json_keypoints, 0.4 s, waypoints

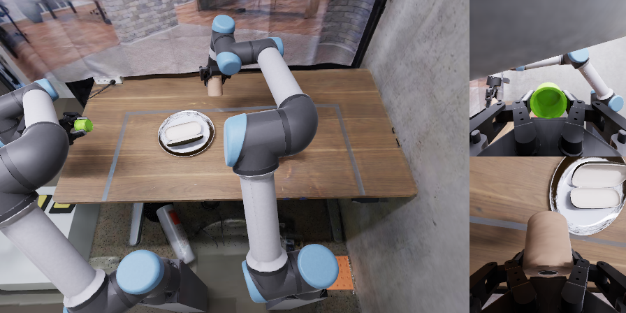R 745 53 202, 8 20 -98, -24 95 17, 57. L 425 462 339, 0 -98 19, -100 0 0, 42. Camera -134 -32 1042, 52 1 -86, -3 -100 -2
{"right": {"points": [735.4, 28.8, 318.7, 754.7, 15.9, 194.8, 736.1, 89.4, 208.2]}, "left": {"points": [424.5, 579.9, 315.7, 393.7, 462.1, 338.7, 455.5, 462.1, 338.5]}}

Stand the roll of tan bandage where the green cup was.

{"right": {"points": [694.3, 161.7, 259.1, 738.0, 182.6, 147.7, 719.5, 214.2, 152.5]}, "left": {"points": [424.6, 580.0, 315.8, 413.8, 462.2, 338.6, 435.7, 462.2, 338.6]}}
